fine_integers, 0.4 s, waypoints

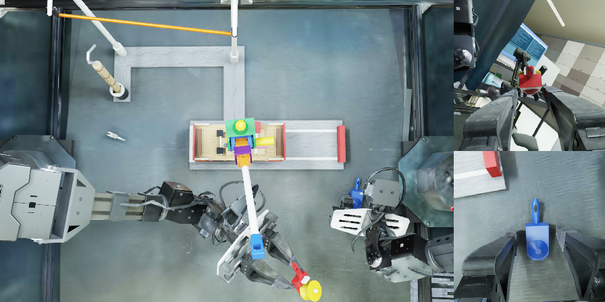R -36 -280 14, 53 -7 -84, -12 -99 1, 42. L -166 -98 218, -47 -78 41, -57 62 54, 25. Camera -3 4 857, 8 2 -100, 1 -100 -2
-3611,-27954,1429,29739,-1755,8674,4211,-16621,-9803,21811,8594,-7784,3513,2522

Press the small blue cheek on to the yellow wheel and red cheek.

-3604,-27975,1350,29700,-1652,8686,0,-16656,-9881,21843,8646,-7802,3652,0
